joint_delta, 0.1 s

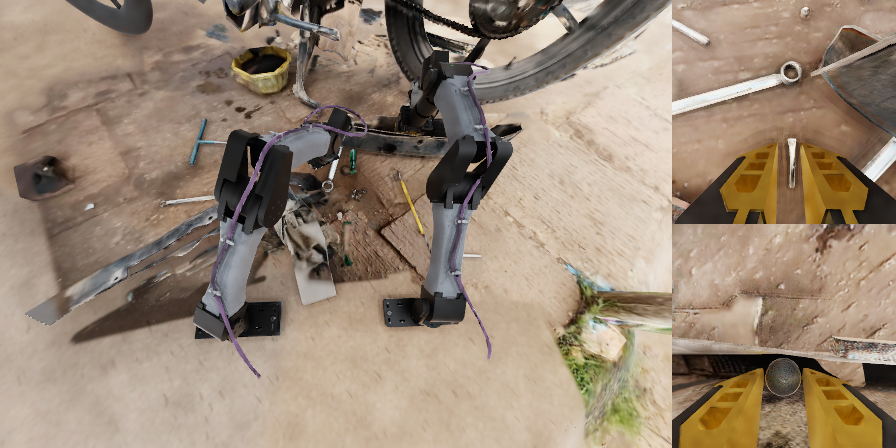R joints -4 153 150 -67 -2 2, 584 -274 75, 34 1 -94, -9 -99 -4, 33. L joints -28 145 112 -37 -27 -50, 518 43 13, 48 25 -84, 45 -89 0, 18. Camera 60 3 589, 33 -3 -94, -4 -100 2

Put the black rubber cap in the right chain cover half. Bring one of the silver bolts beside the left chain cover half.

R500516508506505514467 L500500494506475498499
